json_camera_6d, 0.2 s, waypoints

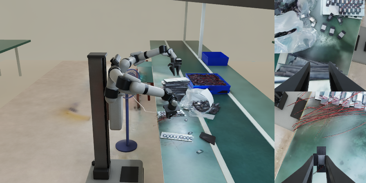R 217 171 1778, -15 72 68, 93 -13 34, 18. L 316 -140 2096, 10 98 -17, -97 7 -22, 29. Base. Camera 834, 0 -94 -34
{"right": {"position": [0.217, 0.171, 1.778], "rotation": [-0.330, -0.686, 0.648, 0.932, -0.127, 0.339], "gripper": 0.018}, "left": {"position": [0.316, -0.140, 2.096], "rotation": [0.201, -0.186, -0.962, -0.974, 0.066, -0.216], "gripper": 0.029}, "base": [0.000, 0.000, 0.000]}

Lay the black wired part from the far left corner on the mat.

{"right": {"position": [0.208, 0.197, 1.781], "rotation": [-0.343, -0.689, 0.639, 0.925, -0.131, 0.356], "gripper": 0.013}, "left": {"position": [0.316, -0.139, 2.096], "rotation": [0.205, -0.186, -0.961, -0.975, 0.051, -0.217], "gripper": 0.030}, "base": [0.000, 0.000, 0.000]}
